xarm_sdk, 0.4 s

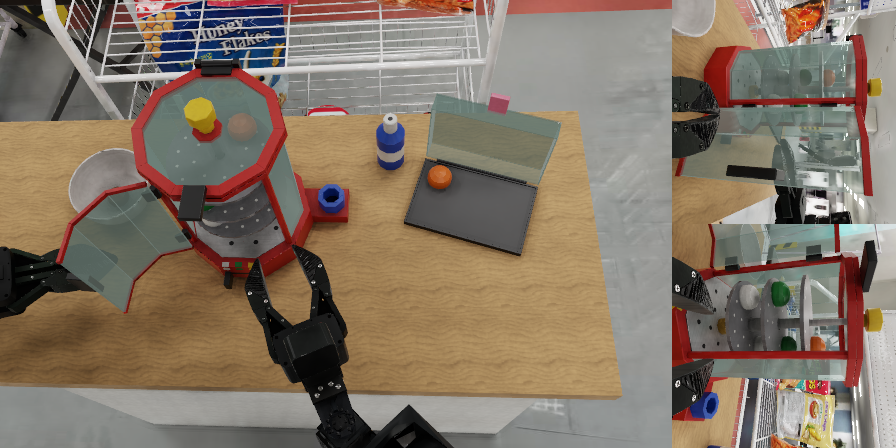R 461 -59 102, 92 37 -15, 37 -93 -1, 46. L 468 181 90, 27 -95 -16, -96 -27 0, 0. Camera 151 -204 851, 43 8 -90, 1 -100 -9
right.set_servo_cartesian([460.9, -59.1, 102.4, -175.8, -81.2, 17.8])
right.set_gripper_position(438)
left.set_servo_cartesian([467.8, 181.4, 89.7, -179.8, -80.9, -74.6])
left.set_gripper_position(0)

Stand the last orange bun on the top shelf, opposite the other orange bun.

right.set_servo_cartesian([508.6, -154.6, 80.9, -172.8, -79.7, 11.5])
right.set_gripper_position(453)
left.set_servo_cartesian([467.9, 181.7, 89.6, -179.4, -80.8, -75.0])
